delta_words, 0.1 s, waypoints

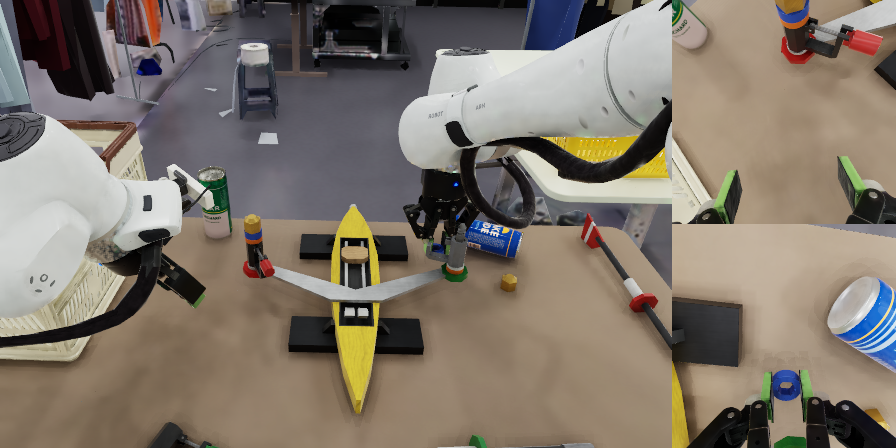R 189 547 741, 0 100 -1, 99 0 16, 27. L -226 491 564, 17 88 45, 82 12 -55, 88. Camera 585, 1 56 83, 100 -2 0

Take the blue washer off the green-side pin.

R down 12 away 3 tipaway 0 close 27
